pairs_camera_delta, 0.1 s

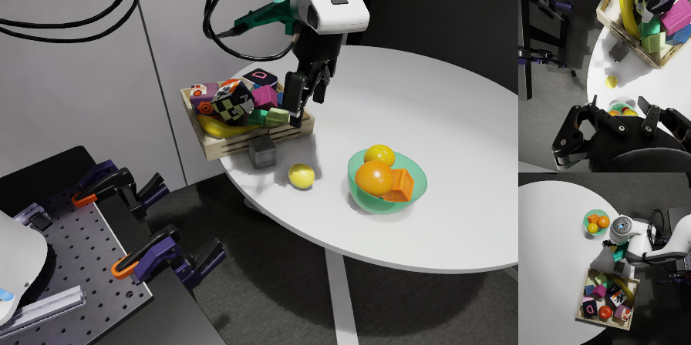R 89 -109 541, 0 70 71, 55 -60 59, 89. Camera 498, 1 -70 -71

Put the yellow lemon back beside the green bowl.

position x=-2 y=+0 z=+0 rotation rx=-0.1 ry=-0.4 rz=+0.2
